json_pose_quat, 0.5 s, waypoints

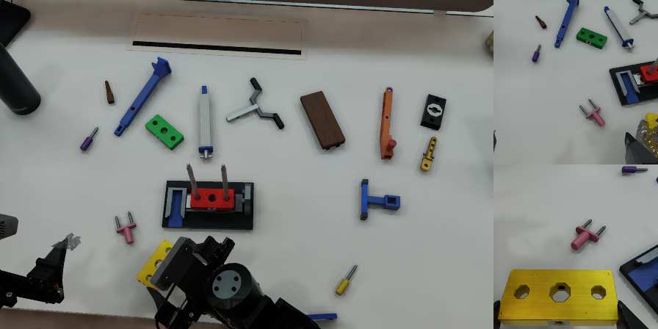R 285 130 63, 42 79 -45, 88 -48 -3, 76. L 287 286 211, 80 -14 -58, -17 -98 0, 86. Camera 149 0 765, 42 2 -91, 5 -100 0
{"right": {"position": [0.285, 0.130, 0.063], "rotation": [0.275, -0.738, -0.428, -0.444], "gripper": 0.076}, "left": {"position": [0.287, 0.286, 0.211], "rotation": [0.042, 0.885, -0.077, 0.458], "gripper": 0.086}}

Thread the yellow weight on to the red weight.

{"right": {"position": [0.341, 0.092, 0.166], "rotation": [0.064, -0.850, -0.104, -0.512], "gripper": 0.035}, "left": {"gripper": 0.087}}
